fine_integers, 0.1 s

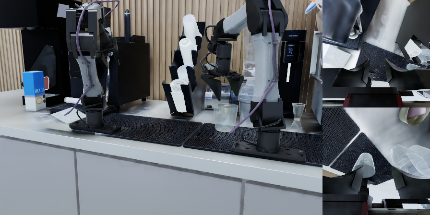R 258 -138 133, 15 6 -99, 80 -60 9, 86. L 197 353 246, 66 0 -75, 36 -88 31, 47. Camera -831 -329 306, 90 39 -21, 40 -92 0
25759,-13782,13350,27789,14049,2570,8603,19718,35271,24609,27050,6832,10271,4667

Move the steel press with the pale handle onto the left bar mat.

28134,-11497,13906,28454,11116,6463,8696,19207,36680,23711,25765,7194,11243,4582
